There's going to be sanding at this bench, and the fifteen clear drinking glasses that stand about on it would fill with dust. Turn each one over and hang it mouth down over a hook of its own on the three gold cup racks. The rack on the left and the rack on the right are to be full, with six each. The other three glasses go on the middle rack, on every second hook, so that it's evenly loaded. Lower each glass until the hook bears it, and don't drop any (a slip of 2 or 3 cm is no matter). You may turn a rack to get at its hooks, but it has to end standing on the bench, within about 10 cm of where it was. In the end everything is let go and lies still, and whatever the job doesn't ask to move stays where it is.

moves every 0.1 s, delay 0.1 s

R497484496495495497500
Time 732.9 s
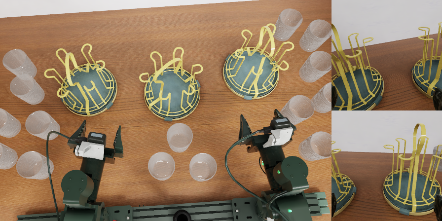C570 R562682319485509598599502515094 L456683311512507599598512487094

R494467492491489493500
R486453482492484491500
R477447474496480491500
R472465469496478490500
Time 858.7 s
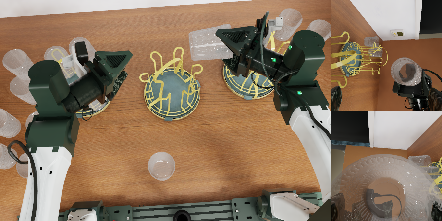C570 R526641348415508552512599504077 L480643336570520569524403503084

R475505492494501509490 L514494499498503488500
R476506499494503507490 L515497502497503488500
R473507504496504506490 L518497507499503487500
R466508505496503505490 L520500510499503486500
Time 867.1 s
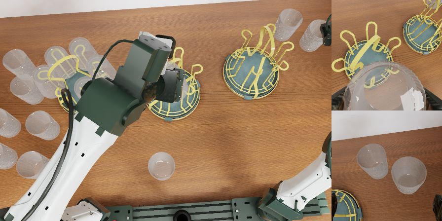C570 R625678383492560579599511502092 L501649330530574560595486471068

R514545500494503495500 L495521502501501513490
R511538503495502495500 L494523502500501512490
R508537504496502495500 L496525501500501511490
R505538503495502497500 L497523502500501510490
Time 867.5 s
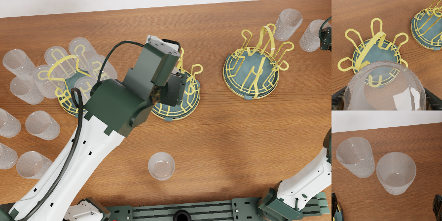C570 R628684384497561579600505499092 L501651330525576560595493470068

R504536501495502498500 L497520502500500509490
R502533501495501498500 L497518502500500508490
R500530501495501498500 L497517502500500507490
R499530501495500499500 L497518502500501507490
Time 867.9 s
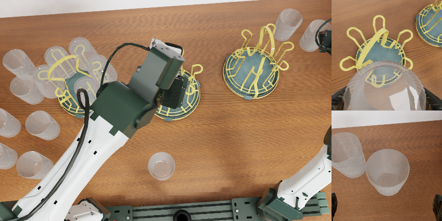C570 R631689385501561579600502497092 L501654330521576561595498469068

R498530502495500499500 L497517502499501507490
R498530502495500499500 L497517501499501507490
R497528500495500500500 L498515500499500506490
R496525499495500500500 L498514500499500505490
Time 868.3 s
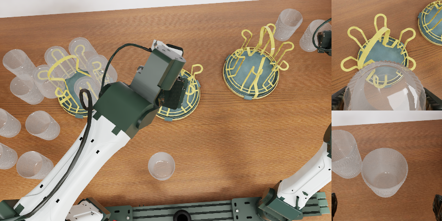C570 R631691387503561579600499497092 L500656330520577561595501469068

R496522498495500500500 L498512501499500505490
R496521498495500501500 L497512501499500504490
R496521498495499501500 L497512501499500504490
R497521498496499501500 L498512501499500504490
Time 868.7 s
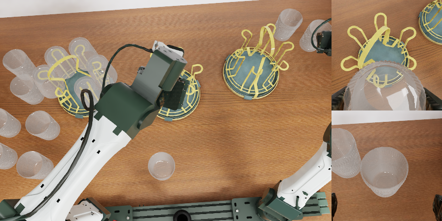C570 R631692387504561579600499496092 L500657330519577561595502469068

R497519498496499501500 L498509501499500504490
R498512498 L499506501
R499504499 L499503500
hold
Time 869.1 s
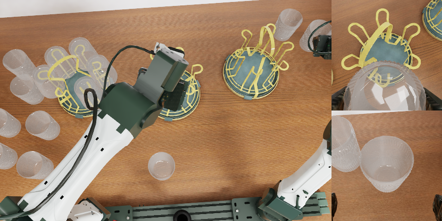C570 R630697386503564577600500497092 L500659330516578560595504469068

hold
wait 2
R500503504 L500504500
R500506509 L500509500
R500509513 L499513500
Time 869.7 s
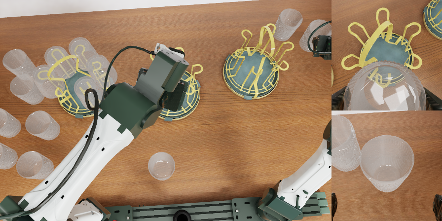C570 R630698386502564577600500497092 L500660331516578560595505469068

R502507517 L498512500
R505499520503501499500 L498510500500500500490
R507493522505501498500 L497507501
R507491523505502498500 L497507502500500500490
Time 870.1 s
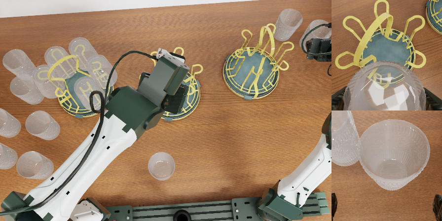C570 R629705388500567574600501499092 L500666331515579559595506468068

R506494522504502498500 L496508502
R506495522504502499500 L495514504499500499490
R507496522504502499500 L495522504
R507495522505502499500 L494527505496500499490
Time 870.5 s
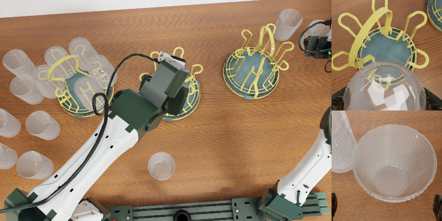C570 R629708393501567574600500499092 L500671332515579560594506467068

R507495522505502499500 L494530505495500498490
R506494521504502500500 L496529506494500497490
R506493520504502500500 L498528503494500498490
R506492517504502500500 L499524502494501498490
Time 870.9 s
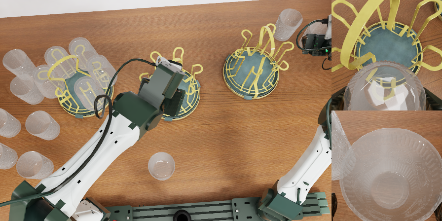C570 R629711397501567575600500499092 L499681333515581557595505468068

R505491513504502500500 L500514501496501497490
R505491513504502500500 L499511501497500497490
R505490513504501499500 L499510501497500497490
R505490514504501499500 L498511501496500498490
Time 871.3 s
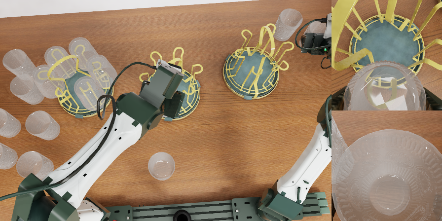C570 R629713399501567574600500498092 L499685333516582555594504467068

R505489513504501499500 L498512501496500498490
R505489513504501499500 L499511501497500498490
R505490513504502499500 L499511501497500497490
R505490513504502499500 L498510501497500497490
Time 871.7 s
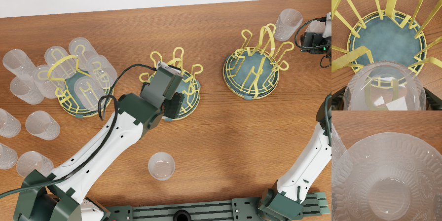C570 R629713400501567574600500498092 L499688334515583554594504467068

R505489511504502500500 L498507500497500498490
R505488511504501500500 L499504500497500498490
R506486510504501499500 L499503500497500498490
R506486510504501499500 L499503500498500498490
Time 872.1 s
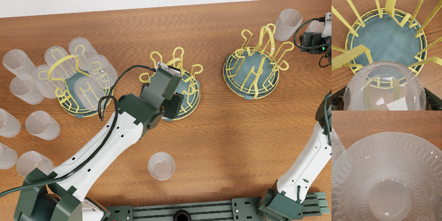C570 R629714400502567574600500498092 L499689334516583554594503467068

R505488509504501500500 L499503500
R504490507503501500500 L498503500
R502495504 L498503500
R501498502 L499503500
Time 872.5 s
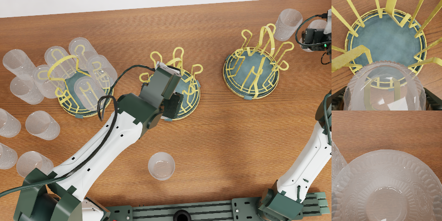C570 R631711403503565576600499498092 L498689334517583553595501467068

L499503499
L499503499
L499503499
L499503499
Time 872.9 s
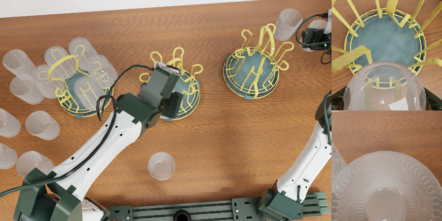C570 R631711403503564576600499497092 L498689334518583553595500468068

L499503499
L499503499
L499503499
L499503499
L499503499
L499503499
L499503499
L499503499
L499503499
R500499500500500500460 L499503499499500501526
R500499500500500500460 L499502499499500501526
R500500500500500500460 L500502499499500501522
R500499500500500500460 L502494501
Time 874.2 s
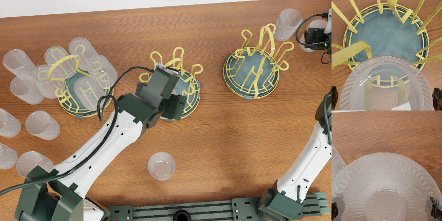C570 R631711403503564576600499497077 L498692333516585551595501468092

R500500500500500500460 L502491502
L502491502
R500485500 L502479499503500498500
R500469499 L501466496503500497500
